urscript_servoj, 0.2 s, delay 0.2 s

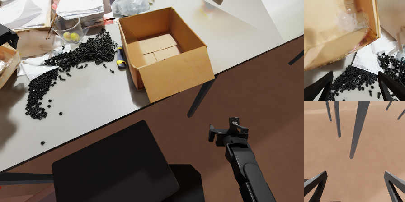R joints 22 9 -4 -95 -2 -1 18, 421 -292 -135, 82 -11 -56, -3 -99 14, 99. L joints 73 -58 -78 77 91 81 -57, 590 540 140, 14 37 -92, 89 -45 -4, 76. Torso joints 60. Base. Camera 218 24 455, 50 1 -87, 0 -100 -1
servoj([0.3847, 0.1554, -0.0661, -1.6598, -0.0351, -0.0215, 0.3151]) # right
rq_move(2) # right
servoj([1.2732, -1.0158, -1.3527, 1.3447, 1.5936, 1.4187, -0.9966]) # left
rq_move(62) # left
set_torso([0.060])
set_base([0.000, 0.000, 0.0000])

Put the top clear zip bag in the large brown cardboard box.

servoj([1.1361, -0.9115, -1.1052, 1.1154, 1.5823, 1.4912, -0.7812]) # left
set_base([0.000, 0.000, 0.0002])
